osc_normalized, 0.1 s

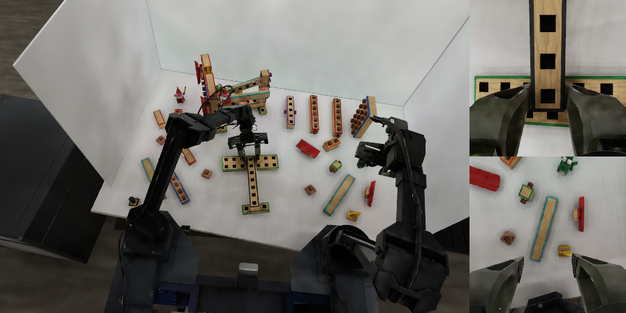R 219 -355 254, 19 -5 -98, -32 -95 -1, 55. L 333 -2 49, -43 -21 -88, -13 98 -17, 31. Camera -197 31 996, 50 3 -87, 7 -100 1

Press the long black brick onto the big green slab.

[0.000, 0.002, -0.002, 0.000, 0.000, 0.000, -0.64, 0.008, 0.019, 0.003, 0.002, -0.005, 0.010, 1.00]
